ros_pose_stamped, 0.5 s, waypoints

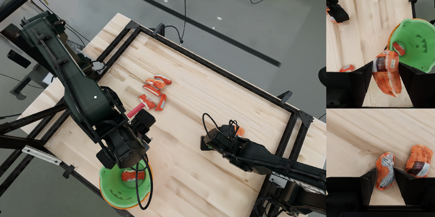R 69 -187 13, 33 18 -92, 49 -87 1, 40. L -135 65 186, -8 -27 -96, -99 15 4, 49. Camera -119 -28 703, 24 16 -96, 54 -84 0
right_pose: {position: {x: 0.0685, y: -0.1866, z: 0.0130}, orientation: {x: -0.948, y: -0.252, z: -0.188, w: 0.045}}
right_gripper: {position: 0.0398}
left_pose: {position: {x: -0.1351, y: 0.0654, z: 0.1856}, orientation: {x: 0.647, y: -0.748, z: 0.077, w: 0.122}}
left_gripper: {position: 0.0493}

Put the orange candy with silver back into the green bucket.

right_pose: {position: {x: 0.0686, y: -0.1865, z: 0.0128}, orientation: {x: -0.948, y: -0.252, z: -0.189, w: 0.045}}
right_gripper: {position: 0.0000}
left_pose: {position: {x: -0.2197, y: 0.0336, z: 0.1783}, orientation: {x: 0.673, y: -0.729, z: 0.081, w: 0.099}}
left_gripper: {position: 0.0081}
